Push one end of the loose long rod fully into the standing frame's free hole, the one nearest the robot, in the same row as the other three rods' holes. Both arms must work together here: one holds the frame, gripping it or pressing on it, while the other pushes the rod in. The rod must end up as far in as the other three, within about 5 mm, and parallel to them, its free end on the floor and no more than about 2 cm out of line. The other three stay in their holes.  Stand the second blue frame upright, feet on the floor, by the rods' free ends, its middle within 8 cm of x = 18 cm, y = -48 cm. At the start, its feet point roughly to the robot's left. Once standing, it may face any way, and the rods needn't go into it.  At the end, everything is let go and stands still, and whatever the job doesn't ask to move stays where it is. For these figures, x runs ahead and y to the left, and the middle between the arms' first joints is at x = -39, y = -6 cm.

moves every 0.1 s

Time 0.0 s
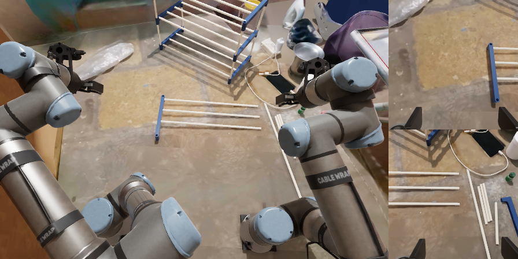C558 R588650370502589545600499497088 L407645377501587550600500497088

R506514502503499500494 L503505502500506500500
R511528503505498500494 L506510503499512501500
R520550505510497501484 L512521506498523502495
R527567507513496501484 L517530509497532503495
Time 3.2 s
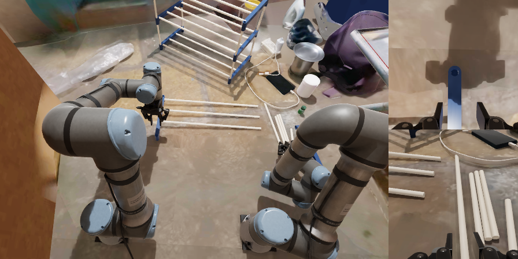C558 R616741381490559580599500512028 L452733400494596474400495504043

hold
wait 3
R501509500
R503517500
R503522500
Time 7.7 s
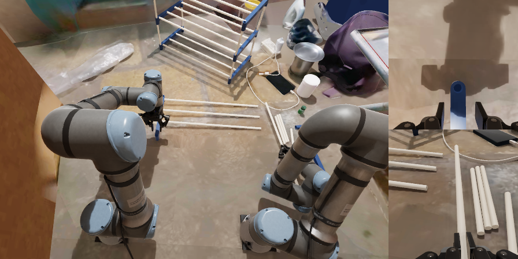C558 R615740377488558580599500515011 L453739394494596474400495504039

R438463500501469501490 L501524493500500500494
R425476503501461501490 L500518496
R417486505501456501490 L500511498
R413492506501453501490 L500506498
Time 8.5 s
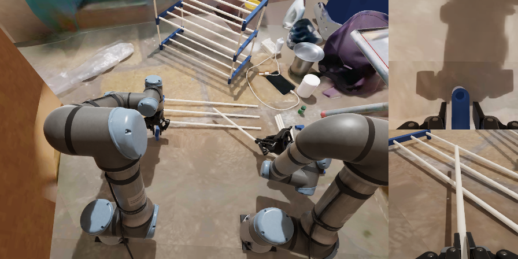C558 R577733380438557553565501576009 L453744392494596474400495504034

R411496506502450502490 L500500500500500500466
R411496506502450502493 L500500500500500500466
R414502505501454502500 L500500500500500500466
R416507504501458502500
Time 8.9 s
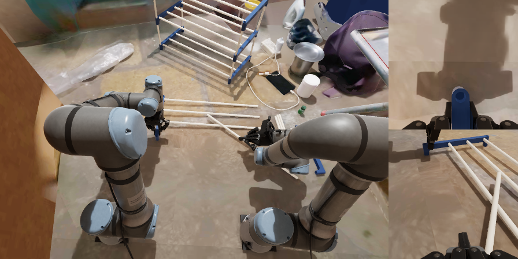C558 R556733382421556524530500596001 L453744392494596474400495504021

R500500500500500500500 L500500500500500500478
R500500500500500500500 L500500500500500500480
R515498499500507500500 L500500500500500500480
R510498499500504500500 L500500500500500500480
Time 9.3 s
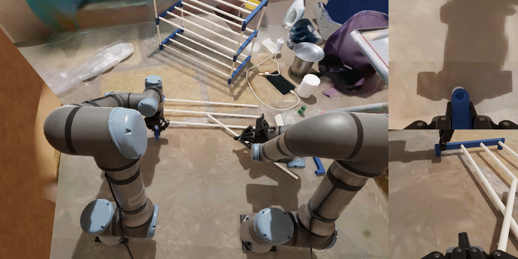C558 R553734382419556520524501597001 L453744392494596474400495504020

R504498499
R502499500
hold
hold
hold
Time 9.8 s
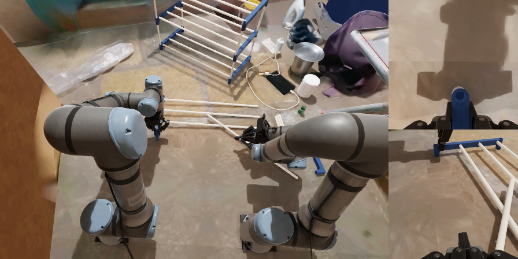C558 R554734382419556520525501597001 L453744392494596474400495504020

R506501500500505500514 L500500500500500500516
R513503501500510500506 L500500500500500500516
R524507501500518499516 L500500500500500500516
R533511502500525499516 L500500500500500500516
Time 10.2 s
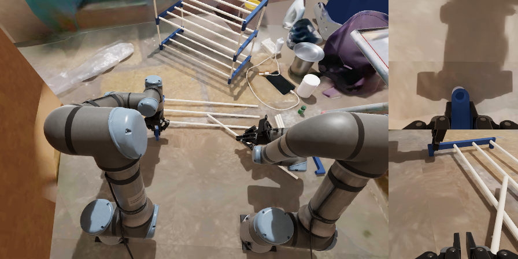C558 R557734382421556526532500595010 L453744392494596474400495504029

R540513502500530499516 L500500507500500500514
R543514502500532499519 L500500515
R539512502500529500518 L501499522
R534510502500525500516 L501499526
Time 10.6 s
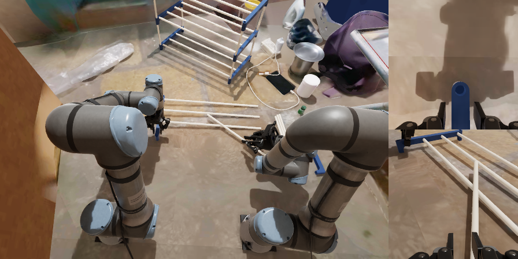C558 R565737383429556543551500586025 L453744394494596474400495504036

R524507501500518500507 L501499521
R515505501500511500505 L501499515
R509503500500506500500 L500499509
R504502500499503500500 L500499505
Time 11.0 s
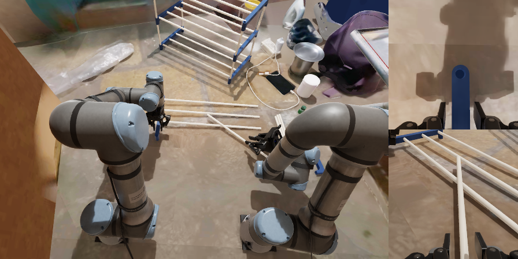C558 R571738383436556553563499578032 L453744399494596474400495504036

R502502500 L500499502
hold
hold
hold
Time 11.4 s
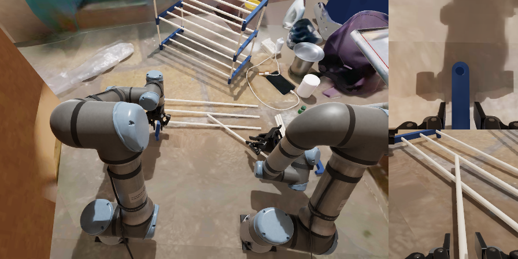C558 R571738383437556553564500577032 L453744400494596474400495504036

hold
hold
hold
hold
hold
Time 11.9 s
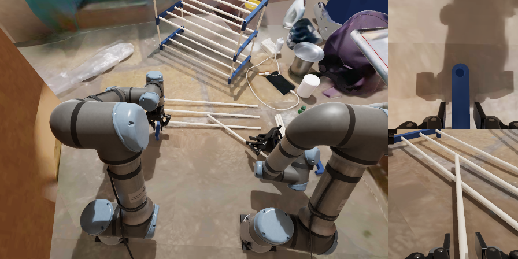C558 R571739383437557553564500577032 L453744399494596474400495504036

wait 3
R501508500 L500500501500500500494
R503516500 L500501501500500500494
R503521500 L500501501500500500464
R503523500 L500501501500500500464
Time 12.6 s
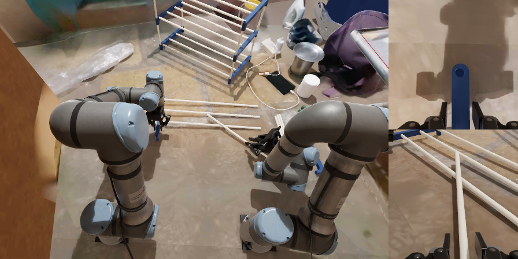C558 R571742383436557552564500577032 L453744399494596474400495504031

R502518500 L500501501500500500468
R501512500 L500501500500500500470
R501506500501500500468 L500501500500500500480
R501503500501500500468 L500500500500500500480
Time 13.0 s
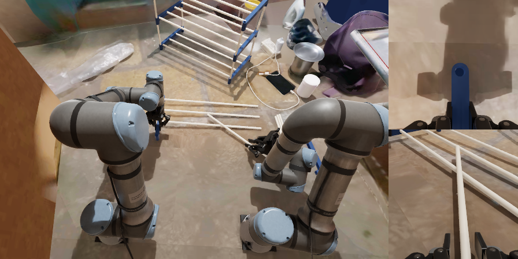C558 R572745383436557552564500577032 L453744400494596474400495504020

R501501500501500500468 L500500500500500500480
hold
R500500500500500500481
R500499500500500500490
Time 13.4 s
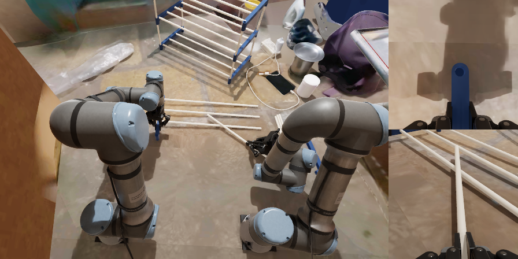C558 R572745383436556553564500577010 L453744400494596474400495504020

R500499500500500500490
R500499500500500500490
R498484500
R496469501500499500490
R482465503500491500490
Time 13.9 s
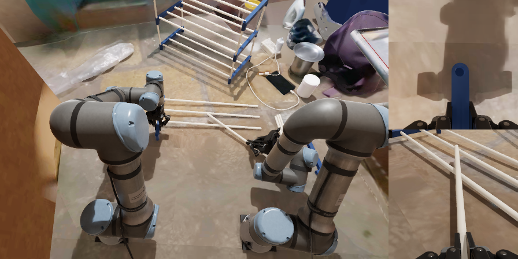C558 R571742383436556553563499577010 L453744400494596474400495504020

R469467505500483500490
R455478507500474500490
R446487510500468500490
R440495511500464499490
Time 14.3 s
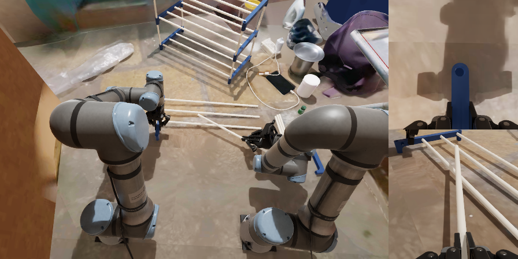C558 R562737385428557540548500588010 L453744400494596474400495504020

R437500511500462499490
R435505511500463500490
R434508510500465500490
R436513508500472500490
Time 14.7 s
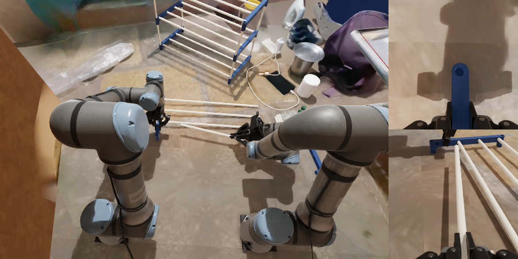C558 R547738388420557516520499598010 L453744400494596474400495504020

R439518506500479500490
R445522504500486500490
R450524502500492500490
R464519501500496500490
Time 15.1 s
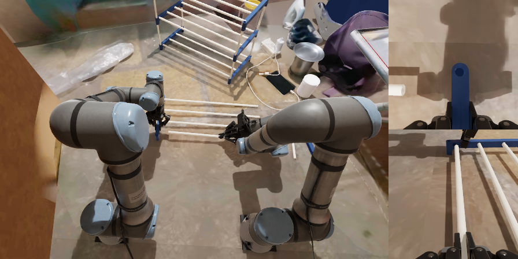C558 R534742389418557505506499600010 L453744400494596474400495504020

R476514500
R487509500
R493505500
R497503500
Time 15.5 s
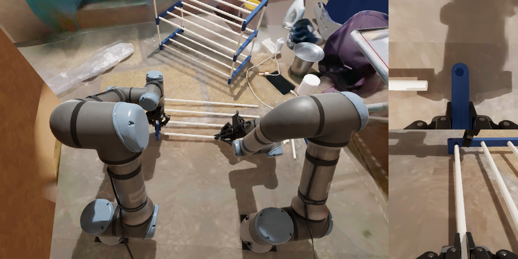C558 R529744389418557504505499600010 L453744400494596474400495504020

R498502500
hold
hold
hold
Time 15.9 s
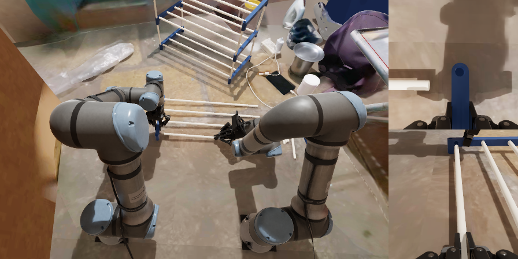C558 R529745389418557504505499600010 L453744400494596474400495504020

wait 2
R495499501
R489499501
R484499502
R480499502
R484499502
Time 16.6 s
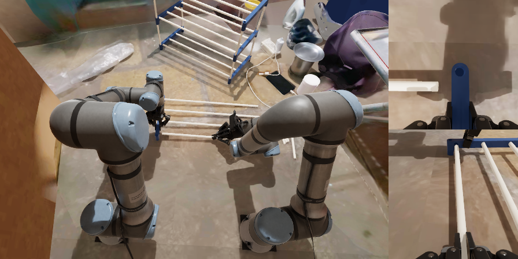C558 R526745390418557504505499600010 L453744400494596474400495504020

R489500501
R493500501
R497500500
hold
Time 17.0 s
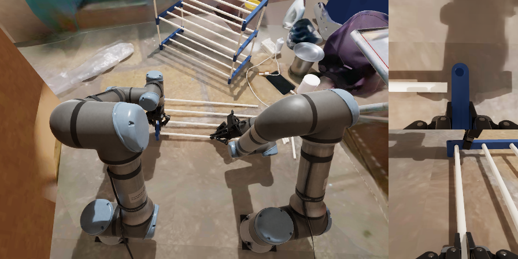C558 R524745390418557504505499600010 L453744400494596474400495504020

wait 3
R499500500500499500490
R498500500
R498500500
R497499501
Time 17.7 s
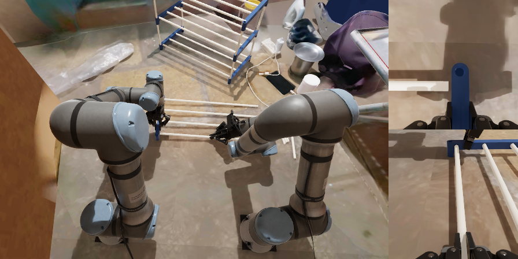C558 R523745390418557504504499600010 L453744400494596474400495504020

R497499501
R496499501
R496499500
R496499500
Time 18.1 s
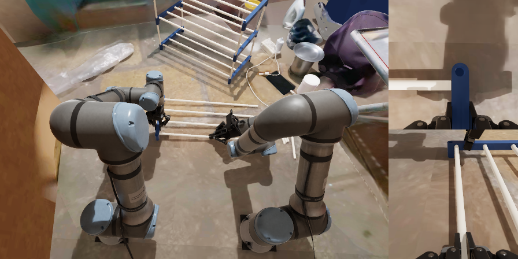C558 R522745390418557503504499600010 L453744400494596474400495504020

R496500500
R496500500
R496500500
R496500501
